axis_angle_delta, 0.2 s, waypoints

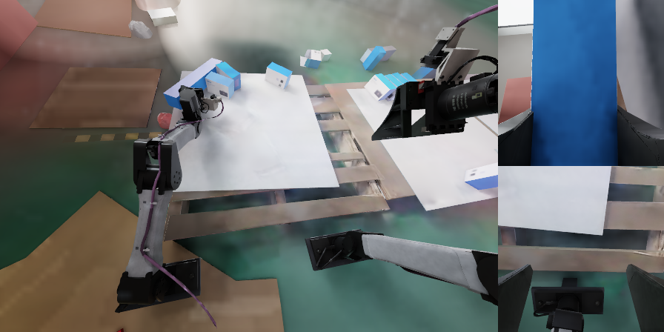R 270 -342 305, 47 1 -88, 0 -100 -1, 87. L 738 236 70, 99 6 -12, -12 1 -99, 55. Camera 113 57 557, 39 -12 -91, -14 -99 7

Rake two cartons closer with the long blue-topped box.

right position: 0.0 0.0 0.0
left position: -0.9 -6.2 0.4; rotation: 0.02 0.00 -1.00 15.7; gripper: 1.3
